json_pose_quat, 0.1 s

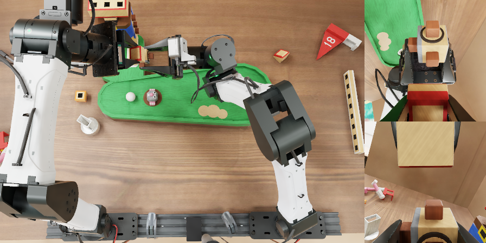R 393 117 228, -9 98 15, 94 4 33, 43. L 368 131 295, 29 -58 -76, 94 3 34, 31. Camera 32 22 907, 28 1 -96, -1 -100 -1
{"right": {"position": [0.393, 0.117, 0.228], "rotation": [0.467, -0.352, -0.547, -0.599], "gripper": 0.043}, "left": {"position": [0.368, 0.131, 0.295], "rotation": [0.333, 0.691, 0.634, -0.093], "gripper": 0.031}}

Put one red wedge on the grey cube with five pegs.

{"right": {"position": [0.388, 0.118, 0.230], "rotation": [0.467, -0.350, -0.549, -0.598], "gripper": 0.030}, "left": {"position": [0.369, 0.131, 0.294], "rotation": [0.333, 0.692, 0.634, -0.095], "gripper": 0.019}}
